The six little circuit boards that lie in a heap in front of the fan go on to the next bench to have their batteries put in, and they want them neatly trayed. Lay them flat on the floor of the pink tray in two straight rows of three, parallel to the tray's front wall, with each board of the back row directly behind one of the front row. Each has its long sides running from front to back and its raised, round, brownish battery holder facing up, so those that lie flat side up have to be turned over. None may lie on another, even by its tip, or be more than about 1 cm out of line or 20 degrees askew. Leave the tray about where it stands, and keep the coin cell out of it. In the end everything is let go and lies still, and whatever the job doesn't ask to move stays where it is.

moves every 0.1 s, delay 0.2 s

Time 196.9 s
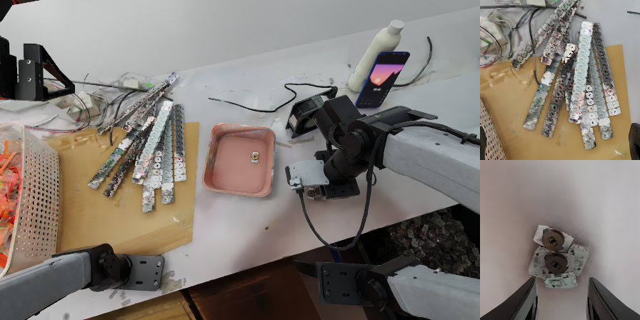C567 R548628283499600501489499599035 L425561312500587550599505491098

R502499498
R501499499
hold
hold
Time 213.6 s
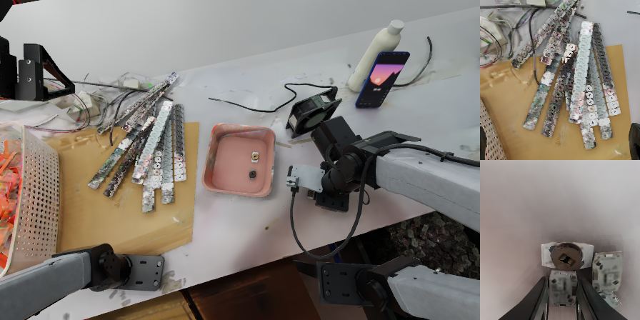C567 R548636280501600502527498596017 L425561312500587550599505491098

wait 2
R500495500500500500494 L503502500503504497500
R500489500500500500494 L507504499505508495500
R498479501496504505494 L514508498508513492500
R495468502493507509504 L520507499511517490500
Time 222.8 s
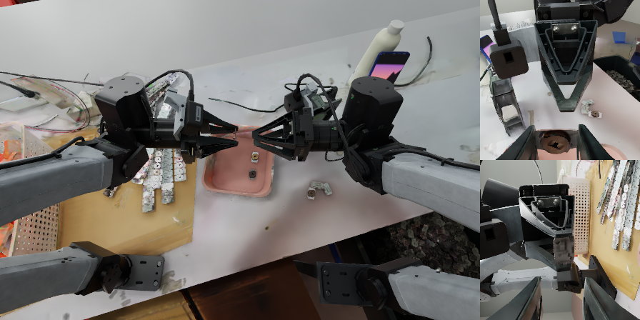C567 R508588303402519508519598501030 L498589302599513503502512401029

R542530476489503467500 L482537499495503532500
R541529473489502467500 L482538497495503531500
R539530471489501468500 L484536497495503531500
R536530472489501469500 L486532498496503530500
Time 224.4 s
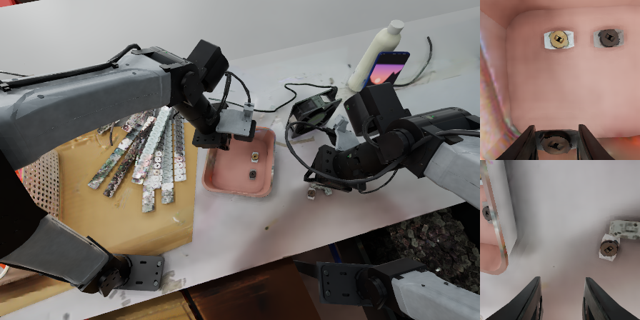C567 R539618289473596507594528479030 L495621312533594501480508402029

R512525491493506484500 L491511497498498516500
R511522491494505485500 L492510496498498514500
R511517492495505488500 L491507495497498511500
R510516493495505489500 L491505495497498510500
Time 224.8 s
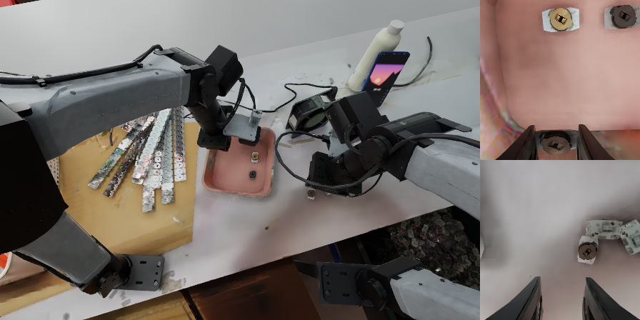C567 R540623289485599505596516477030 L494624312522598502478507403029

R510516492494505488500 L492505495497498511500
R509517491494504487500 L494506494498498512500
R509517491494504486500 L493507493497498512500
R509513492495504488500 L492505493497498510500
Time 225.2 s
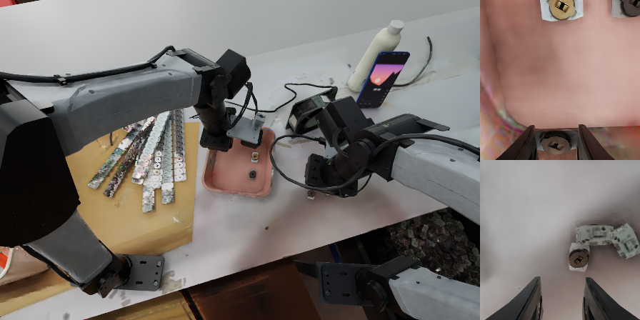C567 R541626289493600504596508475030 L494626313513599503478506403029

R509509493495504491500 L492502494497498508500
R509506494496504494500 L492500495497498505500
R508504494497503495500 L493500494497498504500
R507504494496503496500 L494501494496498503500
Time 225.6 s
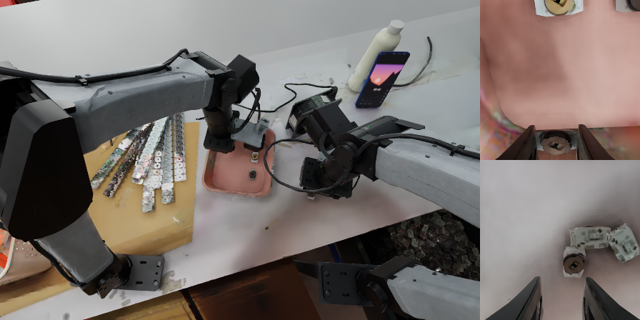C567 R541629289499600503596501473030 L494627313507600504477505403029

R507504493496502496500 L494501493496498503500
R506504493496502496500 L495501494497498502500
R505502494497501497500 L497500496
R504501495498501498500 L498500498
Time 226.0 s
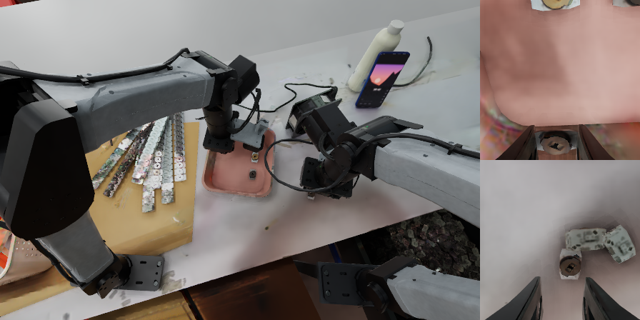C567 R542630288501600502596499472030 L493627312505600502478503402029

R502501496
R501500498
hold
hold
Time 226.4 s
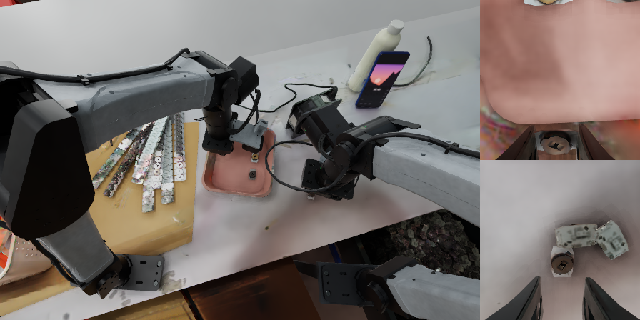C567 R543630287503600501596497471030 L492627311504600501479502402029

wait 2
R499505500 L504506499500499500500
R499508501 L507511499500498500500
R499510501 L509514499500497500500
R499510503 L509515499500497500500
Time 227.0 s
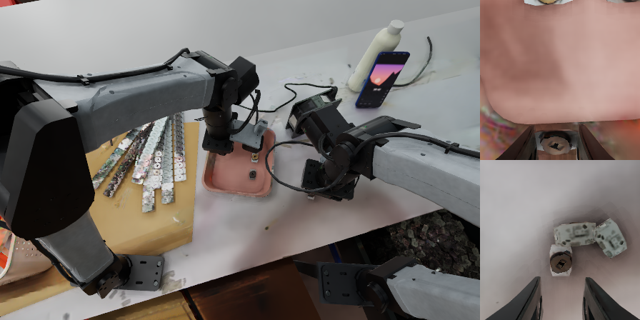C567 R543630287504600500596496471030 L492628311504600501480502402029

R498508504 L507512499
R498508504 L505510500
R499509503 L503511499
R499509503 L501512498
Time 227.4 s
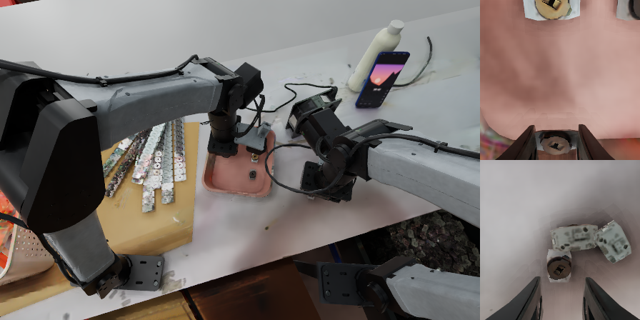C567 R543633287504600499596496471030 L495631311504600501482502402029

R499508503 L501512498
R498508504 L501512498
R498508504 L501511498
R499506503 L501509498
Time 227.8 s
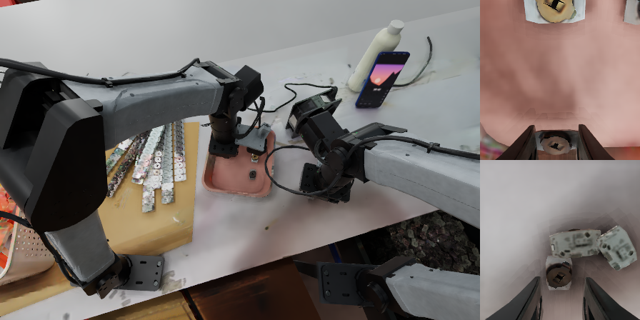C567 R543635287504600499596496471030 L495633311504600501483502402029

R499504503 L501507498
R499502503 L501506498
R499502503 L501506498
R499502502 L501506498
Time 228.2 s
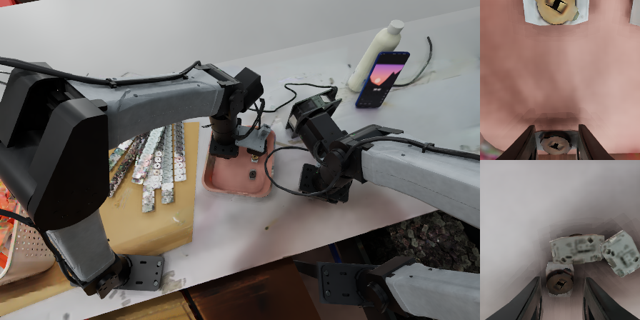C567 R543636287504600499596496471030 L495634311504600501483502402029

R499502502 L500505498
R499502502 L500503498
R499501501
R500501501
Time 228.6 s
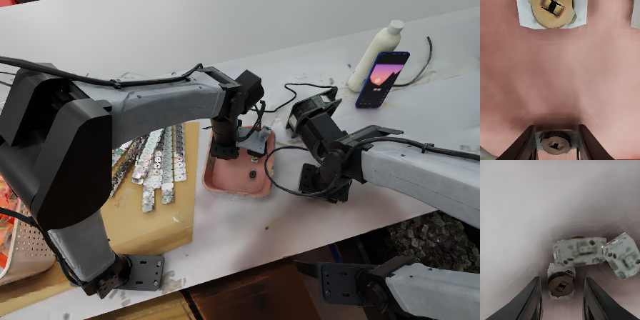C567 R543636287503600500596497471030 L495635311504600501482502402029

hold
hold
hold
R500500499499500500485 L500499500500500500514
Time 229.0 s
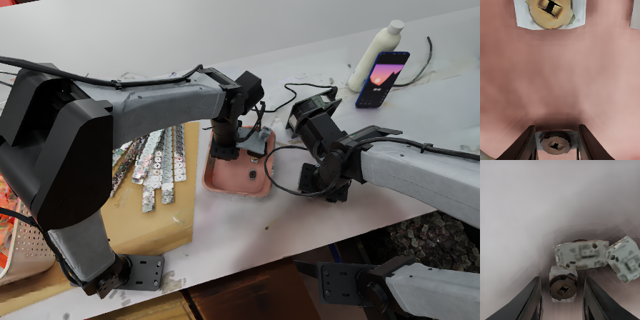C567 R543636288503600501596497471030 L495635311504600501482502402029

R500500499499500500485 L500499500500500500511
R500500500499500500491 L500499500500500500506
hold
hold
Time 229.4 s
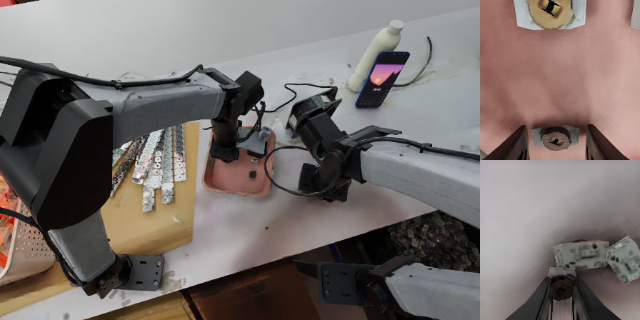C567 R543637287503600500596497471016 L495635311504600501482502402041

hold
R499492500499500500494 L499493500
R498485500500500501494 L499487500
R492471502500499501500 L497474499499498494500
R486459504 L496461499499496488500
R473450508502497501500 L491447497499494481500
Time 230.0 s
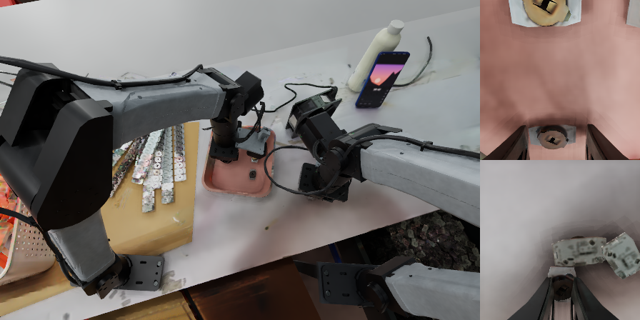C567 R543635287504600498596495471015 L494635310503600499482500402041

R464449507501497501505 L483441495499492478500
R462459505 L477448490497493479500
R464472503497500499500 L478458487496495480500
R470483500496501498500 L481468486496497482500
